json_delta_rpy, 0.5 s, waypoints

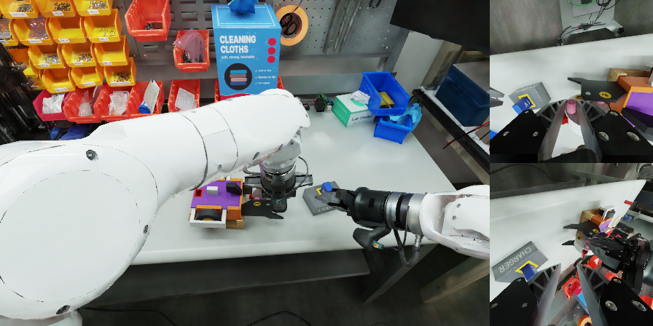R 450 -214 140, 62 53 -57, -2 74 67, 26. L 486 -113 115, 22 -14 -97, 17 98 -10, 13. Camera 96 17 658, 68 -8 -73, -12 -99 0

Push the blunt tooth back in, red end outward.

{"right": {"position": {"x": -0.1, "y": 0.2, "z": -0.1}, "rotation": {"roll": 0.1, "pitch": 0.1, "yaw": 0.0}}, "left": {"position": {"x": 1.8, "y": 0.2, "z": -0.2}, "rotation": {"roll": 0.0, "pitch": 0.1, "yaw": 0.3}, "grip": 0.31}}
